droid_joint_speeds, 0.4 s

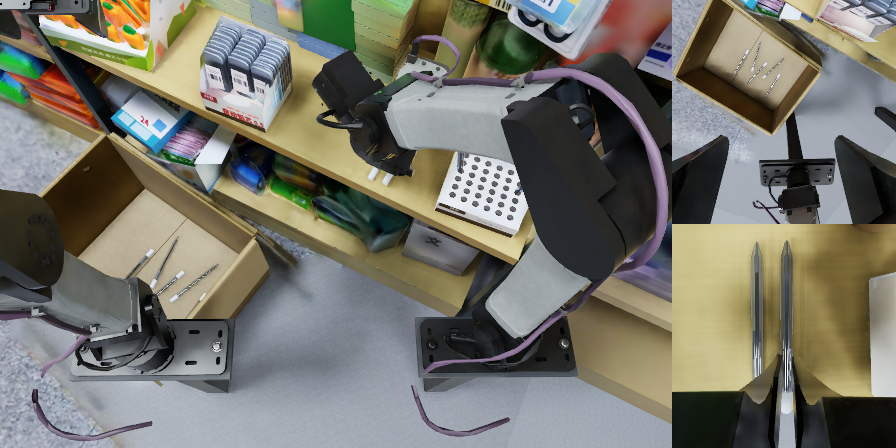R joints 37 94 49 -29 36 60, 285 -113 477, 52 -35 -78, -49 -87 6, 7. L joints 11 86 109 -86 6 10, 278 271 755, 46 -2 -89, -1 -100 2, 87. Camera -116 -5 1154, 39 -2 -92, -1 -100 1

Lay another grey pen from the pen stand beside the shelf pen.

[0.00, 0.09, 0.03, 0.01, 0.00, 0.00, 1.00, 0.00, 0.00, 0.00, 0.00, 0.00, 0.00, 0.00]
